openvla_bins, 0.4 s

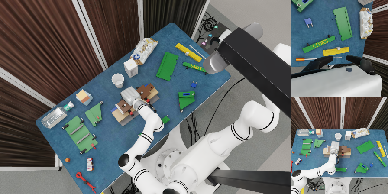R 365 -271 1074, -49 14 86, -67 -69 -27, 28, tips -10 75 129, -8 125 135, -15 88 81, -33 87 76, -52 92 73. L -62 5 1171, 14 23 96, -62 -74 27, 76, tips -8 52 139, -7 145 147, 6 89 89, 23 90 84, 42 97 82. Camera 1201, 0 -33 -94

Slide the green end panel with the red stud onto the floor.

128 128 128 128 128 128 80 128 128 128 128 128 128 128 128 128 128 128 128 128 128 128 125 119 107 154 123 128 215 128 127 128 128 129 128 128 128 128 128 128 128 128 128 128
